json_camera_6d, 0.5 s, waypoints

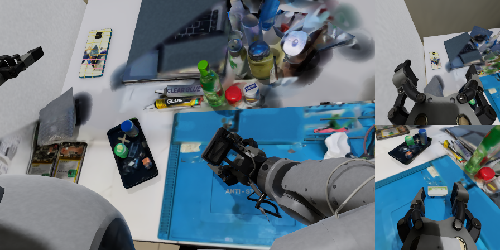R 71 61 859, -60 -23 77, 54 -82 17, 66. L -363 -169 831, 37 -70 62, 91 14 -39, 121. Camera 820, -27 -42 -86
{"right": {"position": [0.071, 0.061, 0.859], "rotation": [-0.592, -0.518, -0.617, 0.542, -0.823, 0.171], "gripper": 0.066}, "left": {"position": [-0.363, -0.169, 0.831], "rotation": [-0.183, -0.705, -0.685, 0.912, 0.139, -0.387], "gripper": 0.121}}

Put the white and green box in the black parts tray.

{"right": {"position": [0.067, 0.048, 0.820], "rotation": [-0.658, -0.547, -0.517, 0.543, -0.821, 0.178], "gripper": 0.071}, "left": {"position": [-0.363, -0.169, 0.831], "rotation": [-0.183, -0.706, -0.684, 0.912, 0.139, -0.387], "gripper": 0.121}}
